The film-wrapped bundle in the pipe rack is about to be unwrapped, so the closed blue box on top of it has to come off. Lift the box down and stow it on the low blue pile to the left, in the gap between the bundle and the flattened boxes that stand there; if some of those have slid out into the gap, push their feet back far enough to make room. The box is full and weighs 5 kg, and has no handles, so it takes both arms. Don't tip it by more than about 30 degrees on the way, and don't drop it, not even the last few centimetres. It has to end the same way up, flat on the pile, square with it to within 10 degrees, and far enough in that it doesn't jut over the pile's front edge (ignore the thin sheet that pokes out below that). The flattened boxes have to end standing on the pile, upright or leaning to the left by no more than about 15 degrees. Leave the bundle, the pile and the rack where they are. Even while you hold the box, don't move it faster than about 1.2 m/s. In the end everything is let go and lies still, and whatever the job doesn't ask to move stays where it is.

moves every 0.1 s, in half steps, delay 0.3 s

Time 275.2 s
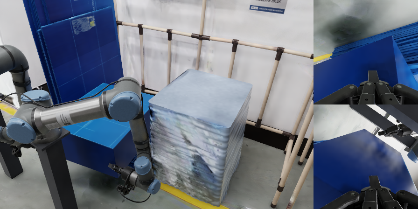C532 R437765511420515558457419462000 L336776556560570539445501583000

L499500504
R503500501500498500500 L499500504
L497500505
L497500505499498504500
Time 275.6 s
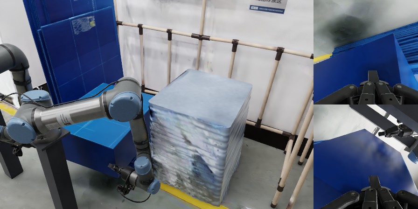C532 R437766511420515558457418462000 L337776556559571539444501583000

R500502500 L497500505
L497502503
L499500503
R503500501 L499500503502500506500
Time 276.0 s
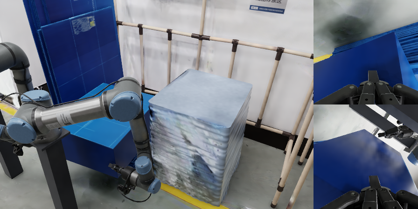C532 R437766512420515558457418461000 L338775556559571538444501583000

L499500504
L499502504
L497502505
L495502504
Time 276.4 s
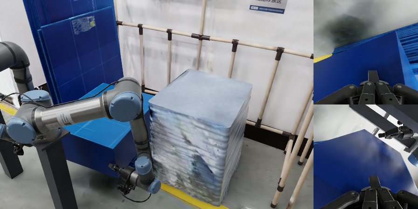C532 R437766512420515558457418461000 L339775556558572538444501583000

L493502504
L492502502
L492502502
L494502502
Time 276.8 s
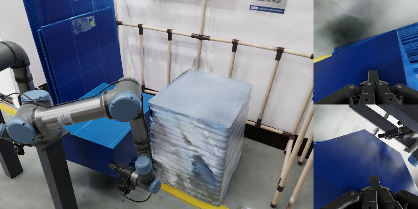C532 R437766512420515558457418461000 L339775556557572538444501583000

L497502503
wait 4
R503500501503500501500 L501498502
R503498503 L501496504
R502496506 L504496505
R499496504 L506494504
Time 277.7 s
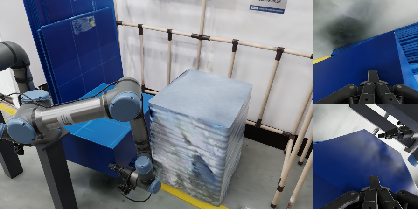C532 R437766512420515558457418461000 L339775557557573539444500583000

R502494506 L506494504
R504496505 L505494503498500501500
R504494505 L505494503
R501496504 L505494503
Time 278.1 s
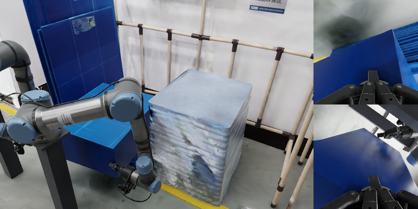C532 R437765512419514558458419460000 L339775558556573539444499583000

R501494504502500499500 L504494505500498500500
R502494506 L504492507
R504492507 L505490509
R505492509501500497500 L507488510499498498500
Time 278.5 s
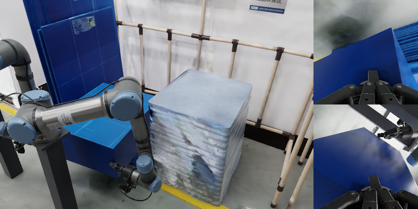C532 R438765513419514558458419460000 L339774558556574538444500583000

R507492510503500497500 L508490512499496498500
R508492512 L511488513
R509492516504502499500 L512488517500494500500
R508492518504502499500 L512488519
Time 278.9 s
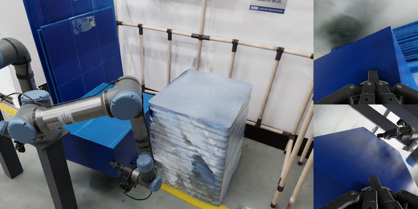C532 R438764514419513557457419459000 L339773560555574539443500582000

R508492518505502496500 L511488520498494501500
R510492518 L512488519
R510492518505502496500 L512488519500494500500
R510492518 L512490519500494500500
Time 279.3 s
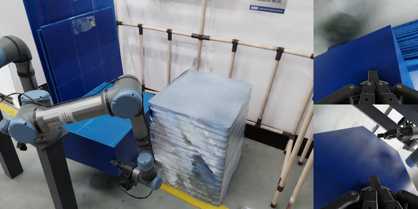C532 R439763517420513558456421457000 L340771563554574540441500580000

R511492520505502496500 L511490520500494500500
R510492518 L511488520499494498500
R510494518505500496500 L511488520
R508494518 L512488519500494500500
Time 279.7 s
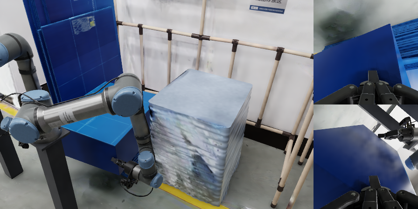C532 R440762519420513559455423456000 L342770566552575541438500579000

R509492520505502496500 L513488521
R508492518 L512490519500494500500
R510492518505502496500 L512490519
R510494518 L512488519500494500500
